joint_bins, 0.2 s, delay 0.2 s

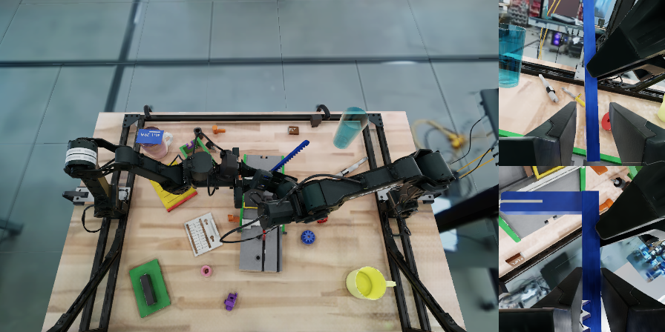R joints 14 105 84 -53 53 -68, 54 -55 193, 74 34 -57, 5 83 56, 13. L joints 8 106 40 59 6 -12, 54 -21 168, 6 -99 -9, -97 -8 21, 23. Camera -262 10 937, 42 0 -91, 0 -100 -1

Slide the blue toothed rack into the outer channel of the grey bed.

128 128 128 128 128 128 0 128 130 131 127 128 128 73
